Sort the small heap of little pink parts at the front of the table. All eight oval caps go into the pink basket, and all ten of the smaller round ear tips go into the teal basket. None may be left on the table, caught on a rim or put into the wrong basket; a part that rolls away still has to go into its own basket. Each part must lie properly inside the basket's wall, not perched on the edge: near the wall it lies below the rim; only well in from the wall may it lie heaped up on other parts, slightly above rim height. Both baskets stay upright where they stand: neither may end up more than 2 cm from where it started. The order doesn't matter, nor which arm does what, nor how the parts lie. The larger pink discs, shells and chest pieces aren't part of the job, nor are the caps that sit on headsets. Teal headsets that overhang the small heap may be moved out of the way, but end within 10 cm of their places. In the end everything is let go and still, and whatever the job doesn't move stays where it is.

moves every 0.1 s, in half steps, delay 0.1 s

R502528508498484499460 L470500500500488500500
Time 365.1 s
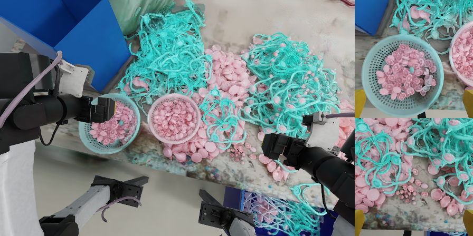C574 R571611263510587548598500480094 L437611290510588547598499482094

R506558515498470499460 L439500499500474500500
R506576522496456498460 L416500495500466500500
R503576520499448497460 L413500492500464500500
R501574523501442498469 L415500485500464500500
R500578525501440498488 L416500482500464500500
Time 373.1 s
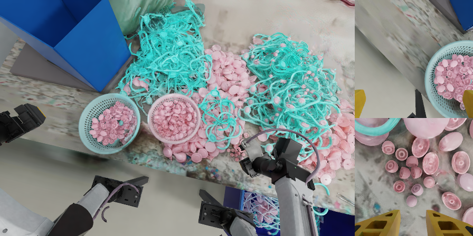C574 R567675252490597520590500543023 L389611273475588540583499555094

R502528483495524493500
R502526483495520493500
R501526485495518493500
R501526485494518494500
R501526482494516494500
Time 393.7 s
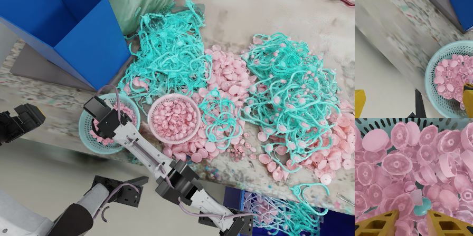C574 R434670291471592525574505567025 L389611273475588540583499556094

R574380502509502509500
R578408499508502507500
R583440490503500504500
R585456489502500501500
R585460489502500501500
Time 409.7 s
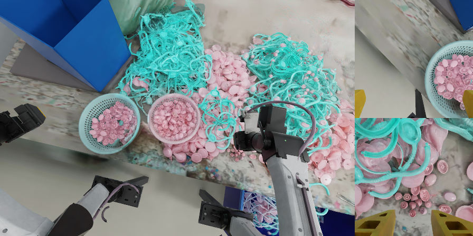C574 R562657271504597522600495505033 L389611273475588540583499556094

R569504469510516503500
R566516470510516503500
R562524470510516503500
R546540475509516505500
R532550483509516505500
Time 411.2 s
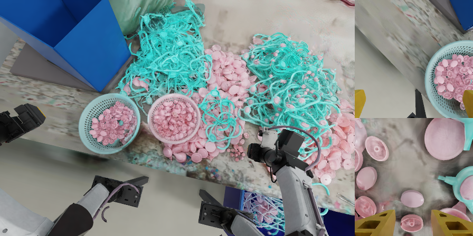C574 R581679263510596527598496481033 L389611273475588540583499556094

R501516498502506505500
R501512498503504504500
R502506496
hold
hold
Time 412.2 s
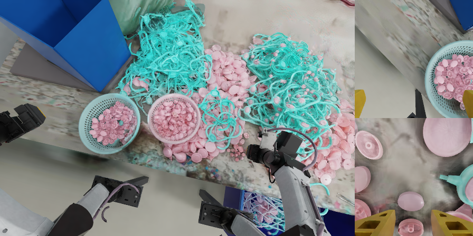C574 R581682263509596527598497479033 L389611273475588540583499556094

R499496502
hold
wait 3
R498506504499500502500
R497512505500500504500
R497514505
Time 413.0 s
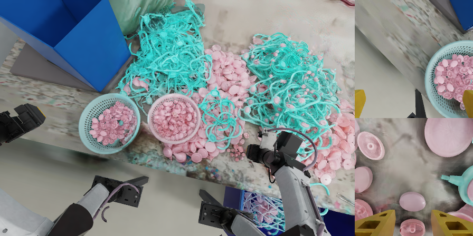C574 R581682263508596527598498478033 L389611273475588540583499556094

R497520505
R498524504495500504500
R498526499493500505500
R499526502494500503500
R503522506
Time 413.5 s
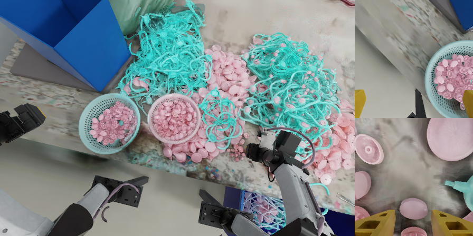C574 R581684264507596527598500478033 L389611273475588540583499556094

R503518506
R501514503
R499510502
R499508502
R499508502
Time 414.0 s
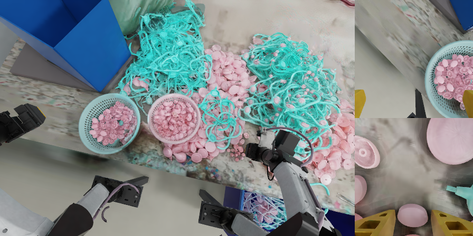C574 R581686264506596527598500478033 L389611273475588540583499556094

R499506502
R499504502
R502504501
R502504501
R501504503
R499504502
R499504502
R502504501
R502504501
R500504500
R500504500
R500504500499498502477
R500504500499500502477
R496504498499498502485
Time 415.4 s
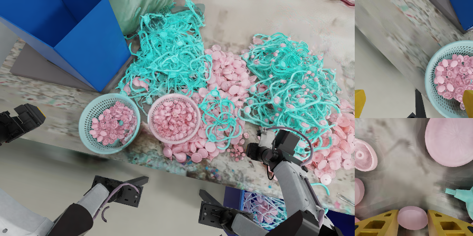C574 R582686265507596527597499478026 L389611273475588540583499556094

R496504498499498502485
R496504498499498502485
R499490497503500499490
R501476498505500498490
R498456487506500497490
R493434480509502496490
R497390489510502494490
R502360496510500494490
R512386516514500492490
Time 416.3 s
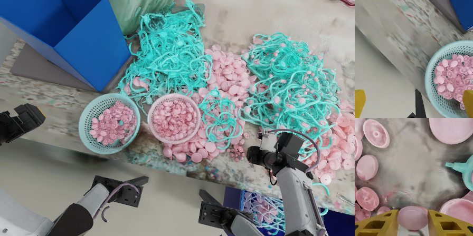C574 R579678260504597523597501477026 L389611273475588540583499556094

R518422526519500490490
R509462509510500494490
R505474503506500497490
R506474506507502495490
R506472506509502496490
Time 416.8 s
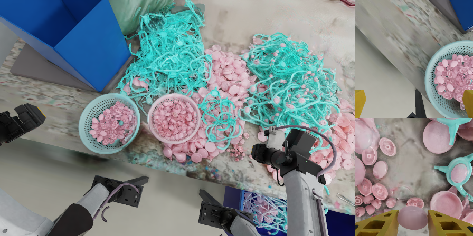C574 R580669262506596526597500477026 L389611273475588540583499556094

R506474506509500496490
R506478506506500497490
R503490504
hold
hold
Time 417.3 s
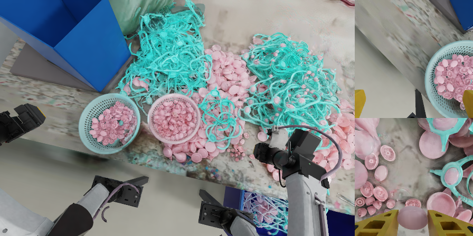C574 R581666263508595530597499477026 L389611273475588540583499556094

hold
R465472510499484497490
R433444523497468496490
R419440536500460491490
R423452540503462490490
R425474530499466490490
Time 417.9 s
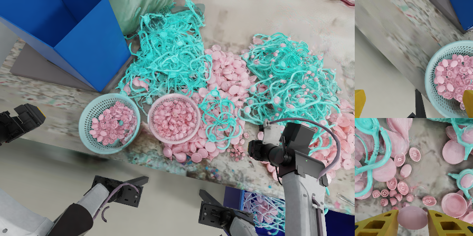C574 R569657267503595531600498495026 L389611273475588540583499556094

R424488527496466491490
R425494530496468491490
R425500530496470491490
R425508530493470492490
R424512527491470491490
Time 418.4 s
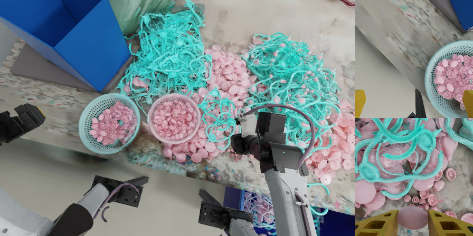C574 R553654272499595531598495518026 L389611273475588540583499556094

R425512530493472492490
R423512529494472490490
R423512529494472490490
R423514529494470490490
R425514530494470490490
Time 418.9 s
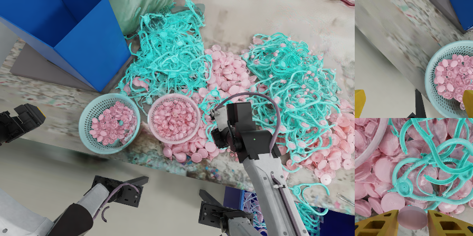C574 R536654278494596529592493540026 L389611273475588540583499556094

R423514529492470489490
R422514530495468488490
R419516531495466488490
R420516530495466488490
R420518530495466488490
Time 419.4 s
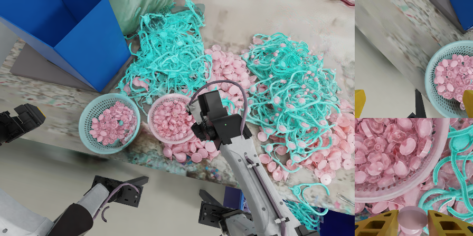C574 R518654284491596526581492558026 L389611273475588540583499556094

R420522530495464488490
R420526530495464488490
R421530528496464486490
R426548523496464486490
R435560519497464489490
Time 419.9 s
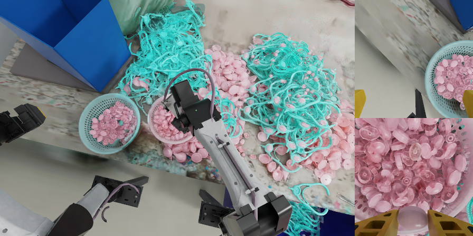C574 R500655291489597522564490576026 L389611273475588540583499556094

R448566517497468489490
R456556517497472489490
R466550513498478492490
R473548508499482493490
R479548505498484495490
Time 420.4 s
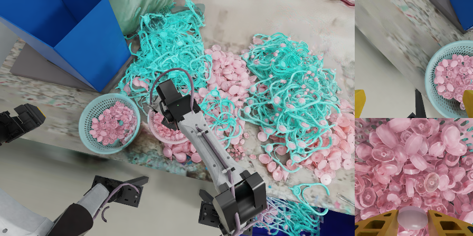C574 R493663293489598519552490585026 L389611273475588540583499556094

R482548499497486494490
R486550497495488493490
R487550495495490493490
R488550493495490493490
R488550493495490493490
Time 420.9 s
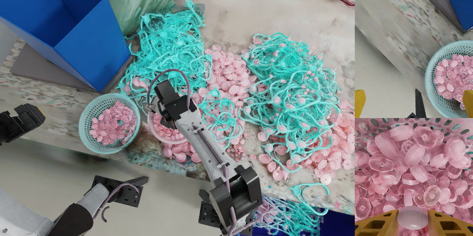C574 R491666295488597520548488587026 L389611273475588540583499556094

R490550490493492492490
R492548489493492492514
R495542488495494493512
R497538489495494493508
R498540487493496492500
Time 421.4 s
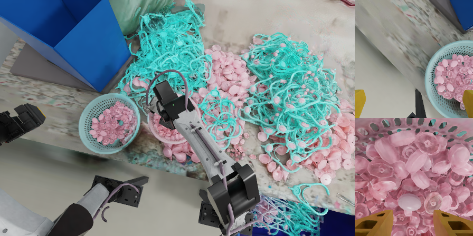C574 R490667296488597520546488588037 L389611273475588540583499556094

R499540486493496492500
R498536487494496494500
R500524491496498495500
R502510496
hold
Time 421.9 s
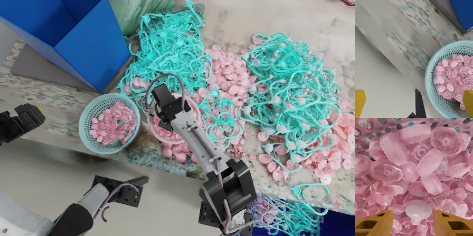C574 R489672294490598517544490589037 L389611273475588540583499556094

hold
hold
hold
R517460493500500500492
R535420485500500500492
R564396478
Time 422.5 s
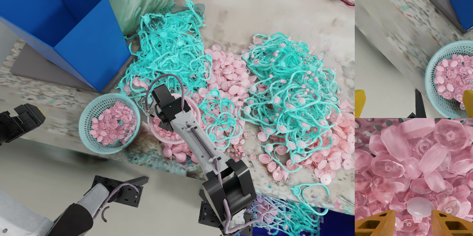C574 R491672292492599513543492590031 L389611273475588540583499556094

R578370486511498508500
R591384488515498510500
R592424477508496507500
R584458466503494504500
R580476462498492504500
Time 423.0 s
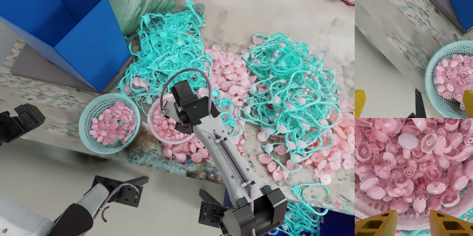C574 R509658286494599514543490590030 L389611273475588540583499556094

R580474462502492505500
R579470463503494506500
R579472463503494506500
R578474465503494506500
R578478465503492506500
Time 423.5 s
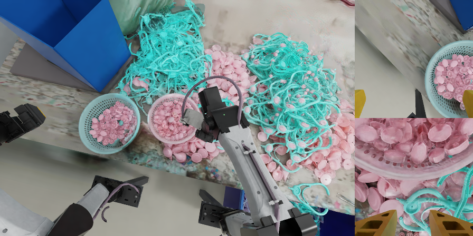C574 R524657280494599512541492591030 L389611273475588540583499556094

R577480462503492506500
R576480461503492506500
R576480461502490505500
R576480461503490506500
R576482461503490506500
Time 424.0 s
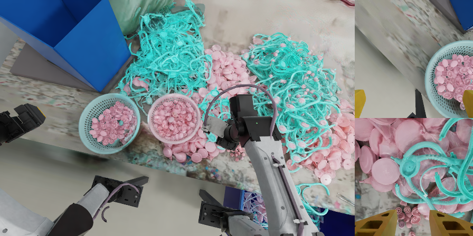C574 R542657273493599510540494591030 L389611273475588540583499556094

R574482460504490505500
R573482462504490505500
R571484461504490505500
R573486462504490505500
R570492463504488505500
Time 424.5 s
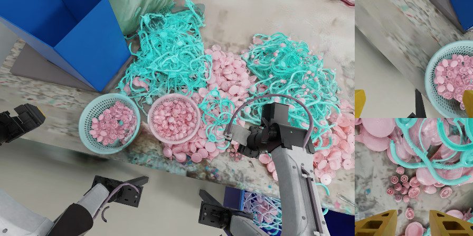C574 R561657266493599508539495592030 L389611273475588540583499556094

R570500463505488503500
R567506464505488503500
R557524467503488504500
R550540475505490503500
R544554478503490504500
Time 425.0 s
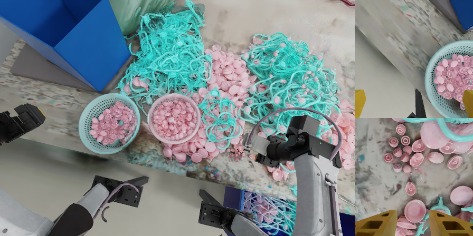C574 R575661259493599508536496593030 L389611273475588540583499556094

R526560482499492506500
R513558489500492504500
R504548493502496505500
R501538494
R501530494500500504500
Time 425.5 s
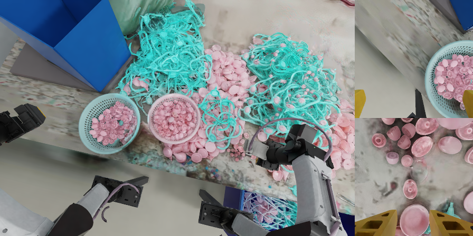C574 R580673257492599507532496595030 L389611273475588540583499556094

R500524496
R502514496
R501512498
R501512498
R502514496
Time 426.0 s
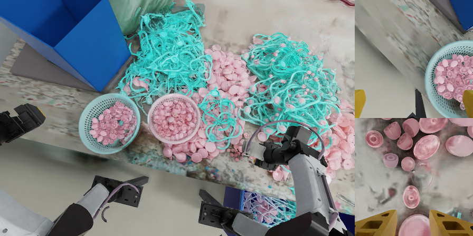C574 R580679256492599506531497595030 L389611273475588540583499556094

R502514496
R501514498
R502510496
R502504496
hold
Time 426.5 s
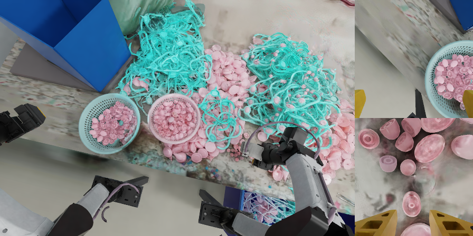C574 R580681256491599506531497595030 L389611273475588540583499556094

hold
hold
hold
hold
hold
R496498503
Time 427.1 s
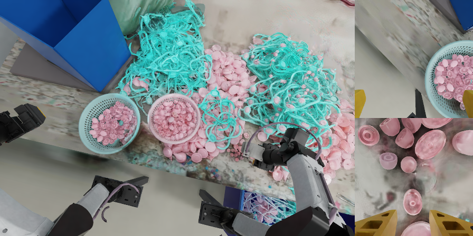C574 R580681256491599506532497595030 L389611273475588540583499556094

hold
hold
hold
hold
R498510499499494502500
R494522499497490505500
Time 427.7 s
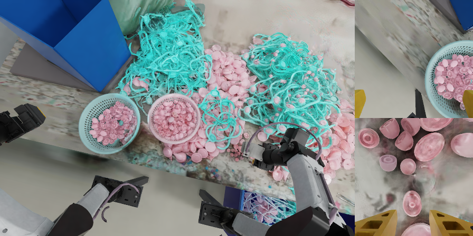C574 R580681256490599507532497595030 L389611273475588540583499556094

R496530500496488507500
R497532501494488506500
R499524502496490503500
R501516503499494502500
R501508503
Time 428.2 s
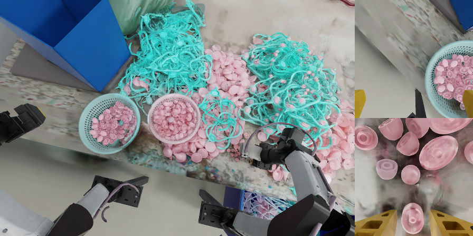C574 R579686256486599503526500597029 L389611273475588540583499556094

R502508501
R502508501500498500481
R502508501500498500481
R500508500498498499491
R500508500497500501493
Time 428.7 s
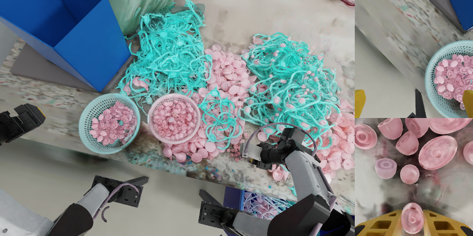C574 R579686256486599504525500597017 L389611273475588540583499556094

R500508500497500501493
R500506500498500499494
R509472505508502493490
R519436508519504485490
R518390510519504485504
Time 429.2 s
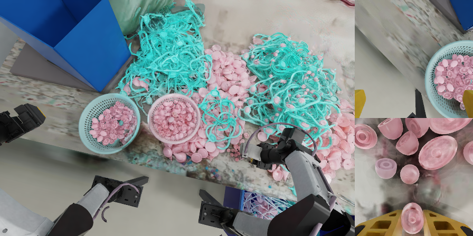C574 R580685257487599506526498597017 L389611273475588540583499556094

R514354508516502488500
R513388514512500491500
R517430523513500489490
R510466510507500495490
R506474506505500496504
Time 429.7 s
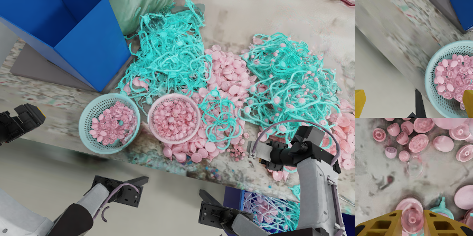C574 R581670257491599511526492596017 L389611273475588540583499556094

R507474508506500494500
R507474508506500494490
R507476508506500494490
R506482506505500496504
R504490502
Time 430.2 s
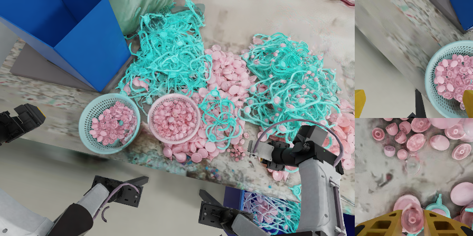C574 R582667258492599513526490596018 L389611273475588540583499556094

R500496500500500500490
hold
R502500501500500500504
hold
R500500500500500500490
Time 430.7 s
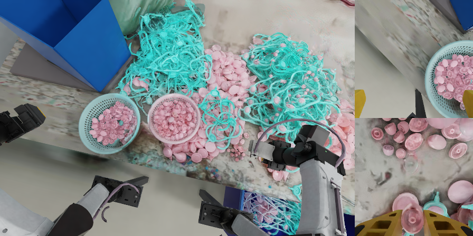C574 R582666258493599513526489596018 L389611273475588540583499556094

R470472513500504500490
R440442527502508501504
R423440538504512500500
R422452542504516500490
R423472533498518504490
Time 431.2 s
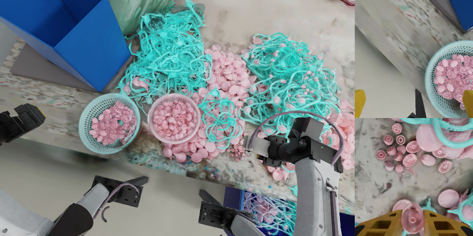C574 R573658262493599515525488596018 L389611273475588540583499556094

R424488531498518504504
R423494533498520504500
R422500530498520504490
R422500535499520502490
R423506538499520502504
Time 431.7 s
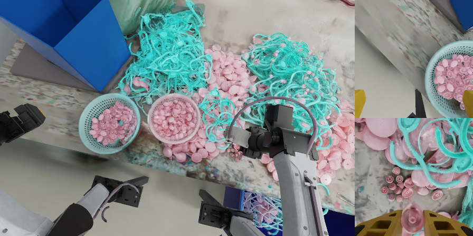C574 R556654268491599515529488595018 L389611273475588540583499556094

R423510540497520501500
R423514540496520503490
R423516538496520503490
R422514539496520503504
R422514539496520503500
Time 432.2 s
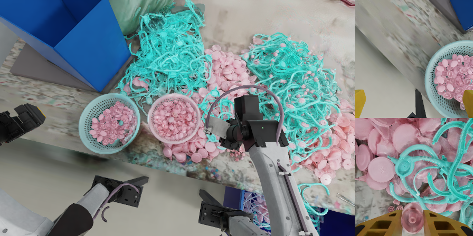C574 R539654275491598516535488593018 L389611273475588540583499556094

R421514541496518503490
R422514539497518501490
R419516540497518501504
R419518540497518501500
R420520538497518501490
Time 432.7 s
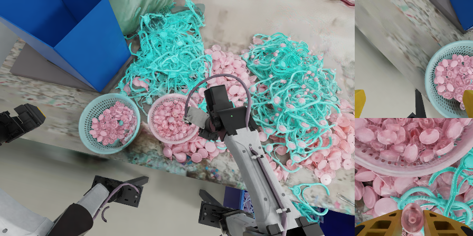C574 R522653283490598517540488591018 L389611273475588540583499556094

R423532538497518501490
R424542536497516501504
R427550533496516500500
R451540523496514498490
R465546518496512498490
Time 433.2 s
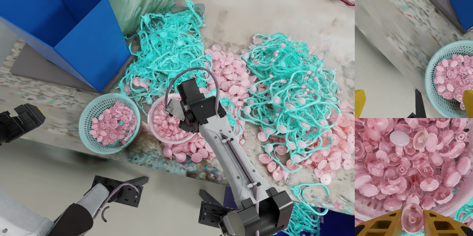C574 R506658290490598517546489588018 L389611273475588540583499556094

R474550515498512499504
R474558515498510499500
R476560507495508497490
R482560499493506496490
R487558495493506496504
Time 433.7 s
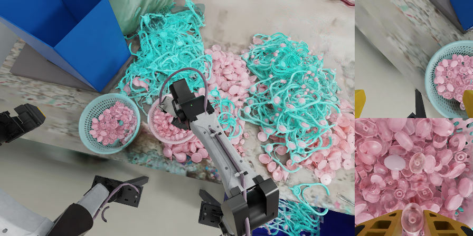C574 R501662294489597520549488586018 L389611273475588540583499556094

R488554493493506496500
R492554489489504494490
R493558487489504494490
R494558490491506495504
R492556489491506495500
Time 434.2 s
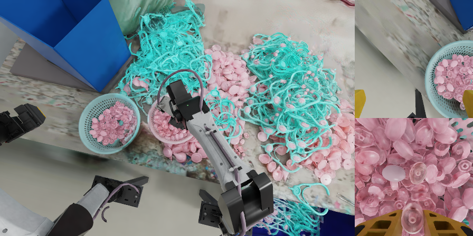C574 R499665295489597521551487585018 L389611273475588540583499556094

R497554485489504494514
R500550484489504494512
R500546484489502494507
R499544486491502495500
R499544486491502495500
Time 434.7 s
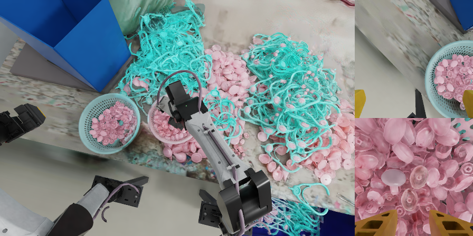C574 R499667296489597521552488584029 L389611273475588540583499556094

R500544487491502495500
R500536487491502495500
R501520494
R501506498
hold
